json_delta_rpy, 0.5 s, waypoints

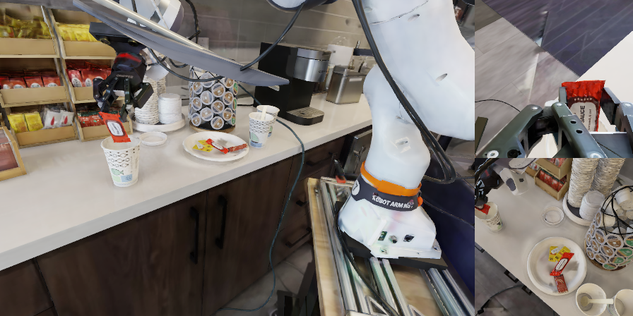R 620 52 190, -11 79 -61, 99 13 -2, 41. Camera 267 536 397, 12 -88 -47, -98 -18 9

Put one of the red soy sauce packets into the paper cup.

{"arm": {"position": {"x": 5.3, "y": -17.3, "z": -72.0}, "rotation": {"roll": -0.8, "pitch": -1.1, "yaw": 0.4}}}
